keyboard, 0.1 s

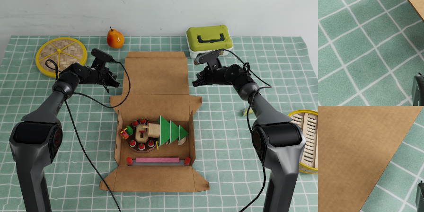R 160 784 555, -39 75 53, 85 6 53, 0. L -178 792 555, 40 77 50, 83 -7 -55, 0. Camera 851, 0 88 47, 100 0 0

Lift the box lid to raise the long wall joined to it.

R> a3 f1 w6 i1 q3 j1 L> d2 w6 i2 e2 l1
